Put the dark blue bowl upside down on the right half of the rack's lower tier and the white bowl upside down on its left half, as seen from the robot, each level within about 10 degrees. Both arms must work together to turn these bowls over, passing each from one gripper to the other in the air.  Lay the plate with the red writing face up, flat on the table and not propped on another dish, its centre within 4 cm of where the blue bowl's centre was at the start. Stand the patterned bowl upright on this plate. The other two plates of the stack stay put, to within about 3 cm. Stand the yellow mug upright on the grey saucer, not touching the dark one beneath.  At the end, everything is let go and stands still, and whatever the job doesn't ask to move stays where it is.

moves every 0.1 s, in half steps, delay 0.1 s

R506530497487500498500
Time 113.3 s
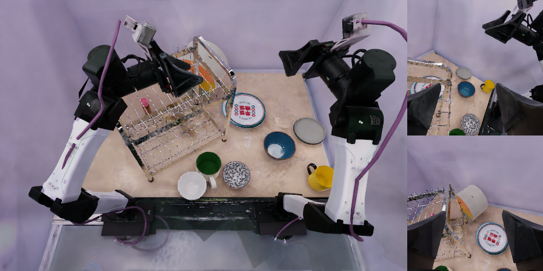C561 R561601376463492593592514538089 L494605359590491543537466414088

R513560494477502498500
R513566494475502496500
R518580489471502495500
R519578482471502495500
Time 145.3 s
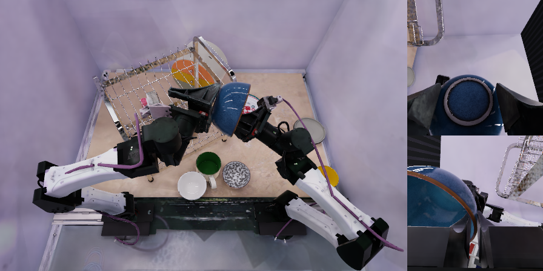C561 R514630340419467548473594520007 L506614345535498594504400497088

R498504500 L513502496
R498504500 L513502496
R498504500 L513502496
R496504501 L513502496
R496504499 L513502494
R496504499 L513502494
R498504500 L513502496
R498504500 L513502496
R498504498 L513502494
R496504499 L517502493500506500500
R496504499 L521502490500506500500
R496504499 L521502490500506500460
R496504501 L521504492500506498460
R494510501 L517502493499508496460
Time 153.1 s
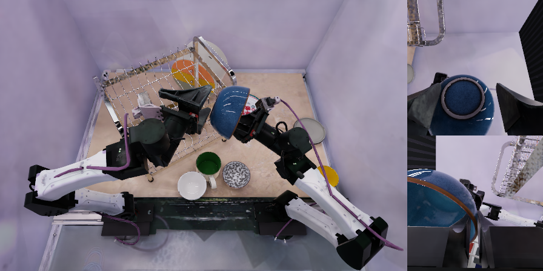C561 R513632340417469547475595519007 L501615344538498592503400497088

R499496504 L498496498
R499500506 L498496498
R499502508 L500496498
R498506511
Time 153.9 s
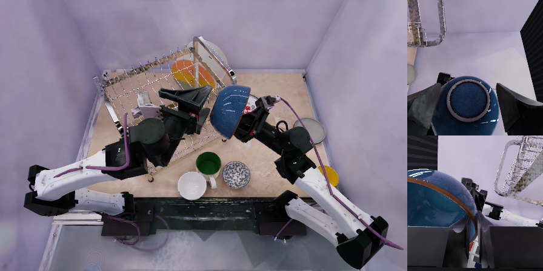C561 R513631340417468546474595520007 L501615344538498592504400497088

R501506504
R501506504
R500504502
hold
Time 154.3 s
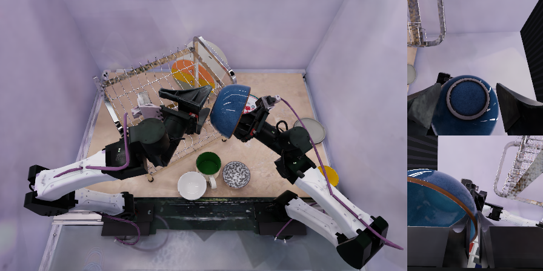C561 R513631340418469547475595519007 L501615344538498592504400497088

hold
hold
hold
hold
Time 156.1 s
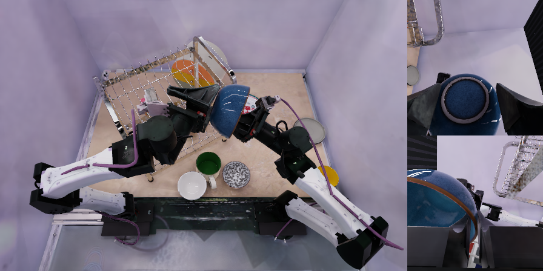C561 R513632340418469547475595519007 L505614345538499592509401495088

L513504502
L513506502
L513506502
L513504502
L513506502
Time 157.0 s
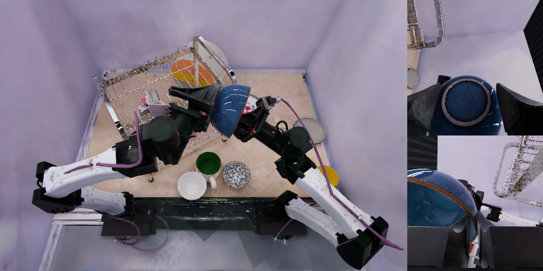C561 R513631341418469548475595519007 L505614346536498593509401495088

L508502497
L506502497
L506502497
L506502497
L506502497
L506502497
L506502497
L509504494
L513504494
L515504493
L517504493
R498504500 L517506493
R498504500 L515508493
R496506501 L515508493
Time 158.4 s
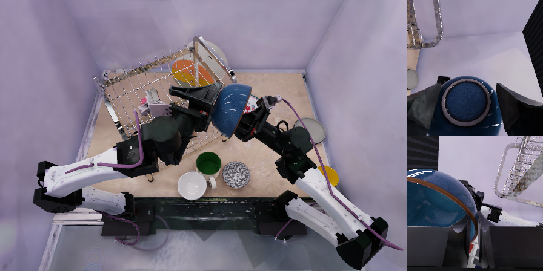C561 R513631341418468548474595520007 L506614346535498594509401495088

R496506501 L515508493
R496506503 L515508493
R496506503 L515508493498506500500
R496506503 L513506494500506500500
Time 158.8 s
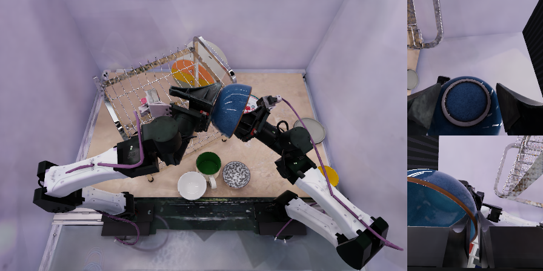C561 R514631341418468548474595520007 L506614346534498594509401494088

R498506500 L511506492500506500500
R498504500 L511506492500506500500
R498506500 L513508494498506500500
R496506503 L513510496498506502500
R496506503 L513510496498506502500
R496508503 L511508494
R498506500 L511508494
R498506500 L509506494
R498506500 L509506494
R496506503 L509506494
R496506503 L513508494
R496506503 L517508491
R498506500 L519506491
R498504500 L518504489
R498504500 L517506491
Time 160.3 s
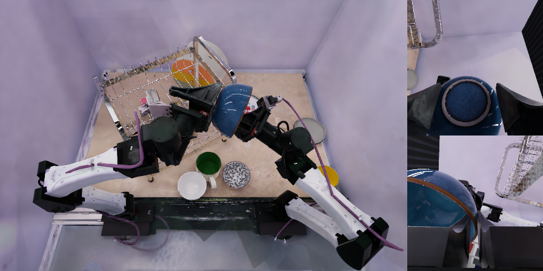C561 R514630340418467547474594521007 L506613345535497594508401494088

R498506502 L515508493
R496508503 L515510495
R496508503 L515510495
R496508503 L515510495
R496508503 L515510495
R496508503 L515510495
R496508503 L515510495
R496508503 L515510495
R496508503 L515510495
R496508503 L515510495
R496508503 L515510495
R496508503 L515510495
R496508503 L519510493
R496508503 L525510492
R496508503 L527512489
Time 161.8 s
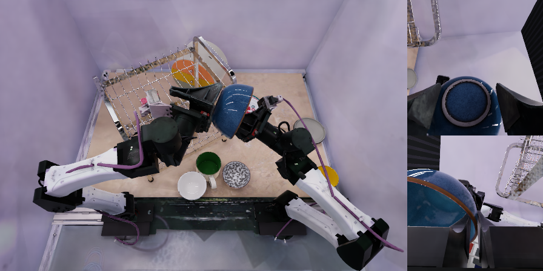C561 R514630340419467547474594521007 L506613345535497594508400494088

R496508503 L529512489
R495508505 L529512489498506500460
R495510505 L529512491498508502460
R493514505495498497494 L527510491500508500460
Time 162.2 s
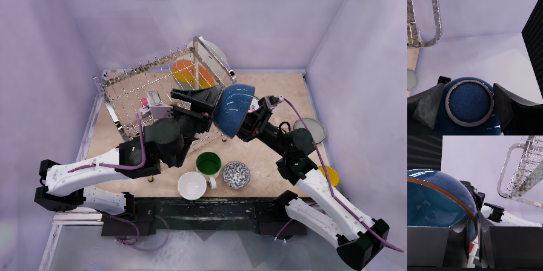C561 R515627339421462548471593524007 L507614344533498594510401495050

R487530506490496492494 L521500490499510496460
R485534507490496490494 L521500490499508496460
R483542509487496486494 L519500491500508498467
R480552514485496482493 L515500491502508500488
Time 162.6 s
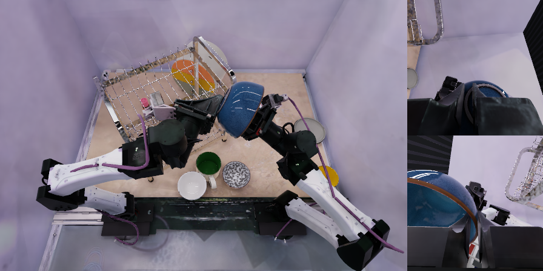C561 R516624338422458547467590527008 L508614344534499594508400496005

R478556516482496481493 L513500494502508502495
R476560516482496481493 L513500494502508502500
R476560516482496481493 L513500494502508502500
R476560516482496481493 L513500494502508502500
R476560516482496481493 L513500494502508502500
R476560516482496481493 L513500494502508502500
R476560516482496481493 L513500494502508502500
R476560516482496481493 L513500494502508502500
R476560516482496481493 L513500494502508502500
R476560516482496481493 L513500494502508502500
R476560516482496481493 L513500494502508502500
R476560516482496481493 L513500494502508502500
R476560516482496481493 L513500494502508502500
R476560516482496481493 L513500494502508502500
R476560516482496481493 L513500494502508502500
R476560516482496481493 L513500494502508502500
R476560516482496481493 L513500494502508502500
R476560516482496481493 L513500494502508502540
R476560516482496481493 L513500494502508502540
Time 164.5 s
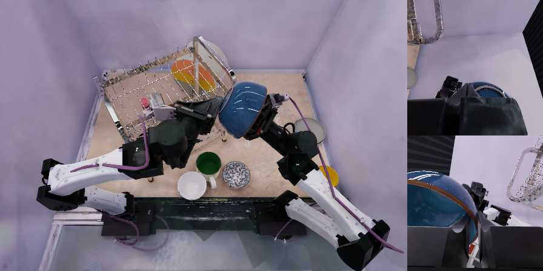C561 R516623338422457546467590528008 L508614344534498594507400496005

R478558516482496481493 L511502494502506502540
R481552518483498485493 L511510496501506506540
R483550517485498484493 L511510496501506506540
R483546517485498486493 L511514496499504508534
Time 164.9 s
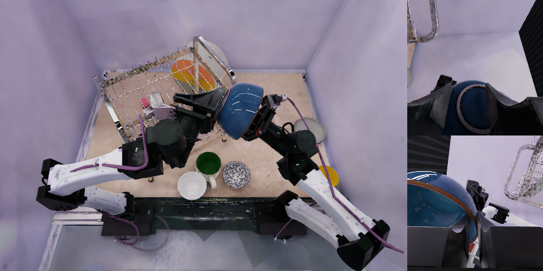C561 R515626338420461546469592525008 L509612343536496593505400494076

R487540517488500488493 L506514499499502508511
R489536516488500490493 L504514499499502506506
R486540515488500488493 L502516500500502512500
R486540515488498488493 L500516500500502512500
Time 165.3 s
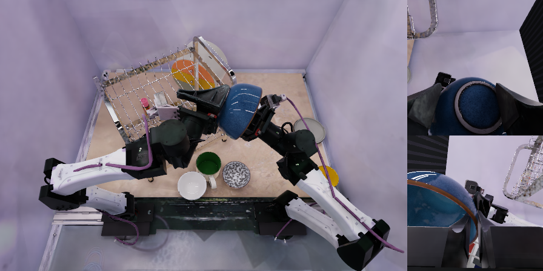C561 R515626338420461546469592525008 L511613343536497593503400495087

R486540515488498488493 L500516500500500512500
R486540515488498488493 L489514504501502516500
R486540515488498488493 L477512510501504518500
R486538515488498488493 L468510514503506520500
R488536514488500490493 L464506516503508520500
R494528511492500491493 L464504514503506518500
R497518507495502495493 L469500509502504514500
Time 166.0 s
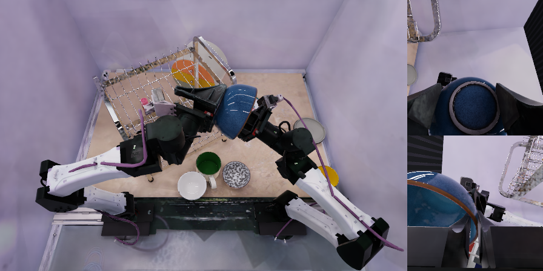C561 R514629339418466546473594521008 L509614345540499592510401495087

R499512506 L467496510504500511500
R503502504 L463488510503500506500
R505498503 L459484511505498505500
R504498501 L456482514505498505500
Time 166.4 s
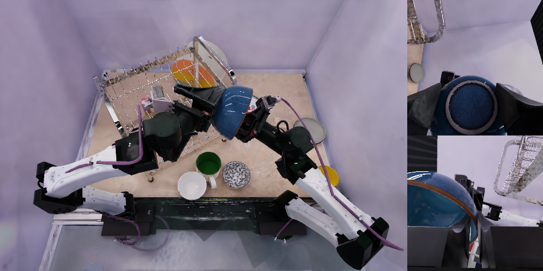C561 R513631340417469547475595518008 L508616346544502590515401495087

R504494501 L454480514505496503500
R504494499 L456480514505492503500
R506490499503502506493 L455478512504490499500
R506486499503502506493 L455476512506488499500
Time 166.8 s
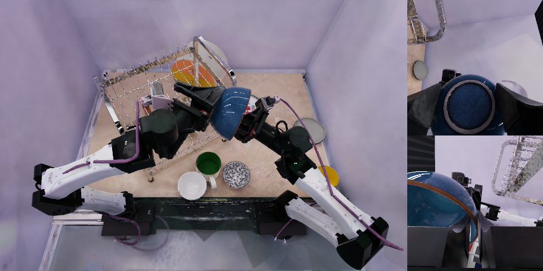C561 R513633340417471547476595518008 L508617346546503589517402494088

R506484497503502506493 L457476512506488497500
R506484499503502506493 L457474512506488497500
R506484499503502506493 L457476512506488497500
R506486499503502506493 L462478513503486495500
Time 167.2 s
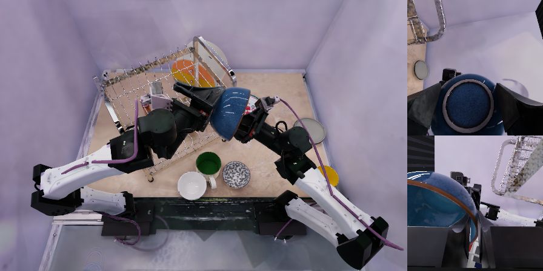C561 R513633340417471547476595518008 L507616345548502588518402492088

R506486499503502506493 L468482514501486494500
R506486499 L476488516501486494500
R506486497 L482492515499488494500
R505486495 L486492513499490494500
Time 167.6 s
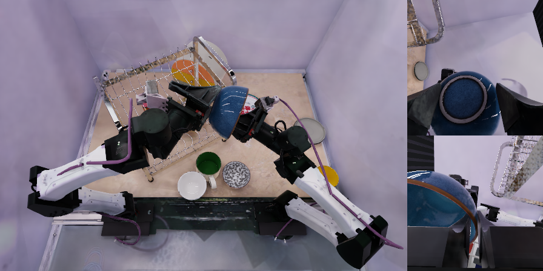C561 R512633341417471548477596517008 L504615345546501589518402492088

R503486491 L490492510499492496500
R503488491 L495494505499494496500
R503488491 L498494502
R503490493 L500496500
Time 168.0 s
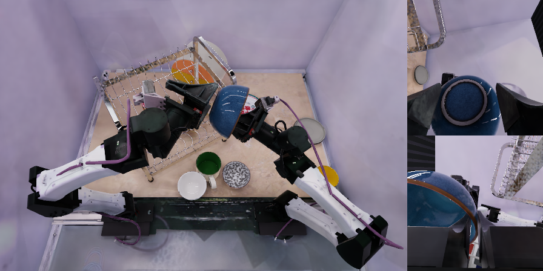C561 R513633341418470548476595518008 L503614347543501590517402493088

R503492493 L504498499
R501494494 L506500499
R501496496 L506502497
R501498496 L506504499
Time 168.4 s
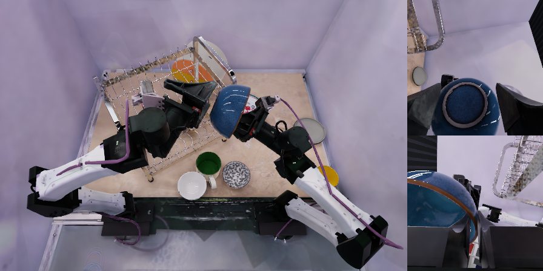C561 R513632341418469548475595519008 L502613347542500591516402493088

L506504499
L506504499
L506504499
L506504499
L504502497
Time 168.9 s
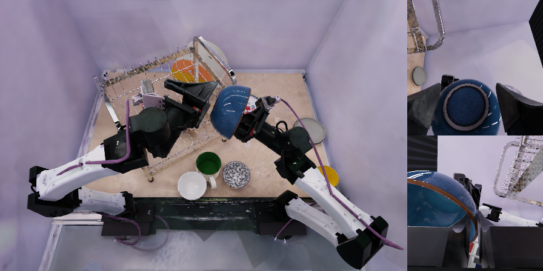C561 R513632340418469547475595519008 L503613347542500591516402493088

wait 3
L502502498502500502500
L503502493503498506500
L507504491503498508500
L508508488504496511500
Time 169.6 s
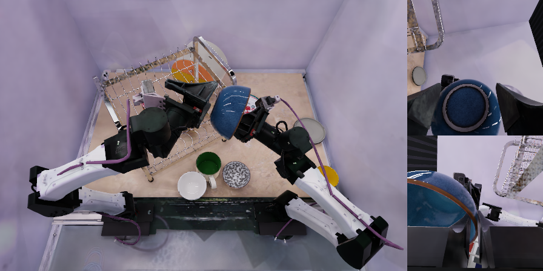C561 R513632340417469547475595519008 L503613346543500590517402492088

L510508490504496510500
L511506494503494508500
L506502497503494506500
L506500499505494503500
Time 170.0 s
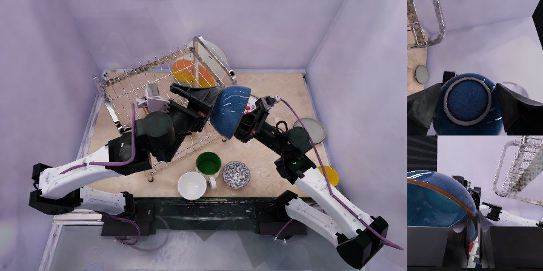C561 R513632340417469547475595519008 L506615344543501590520402492088

L504500499505496503500
hold
hold
L500506500
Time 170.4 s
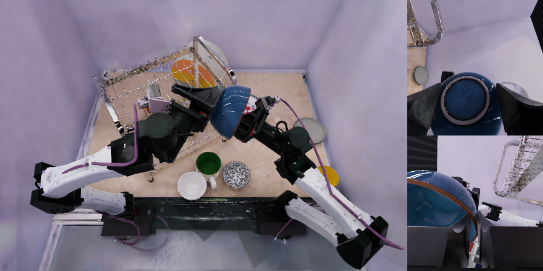C561 R513632340417469547475595519008 L506614344542500591519402491088

L502508500
L502508500
L502510502
L502510502
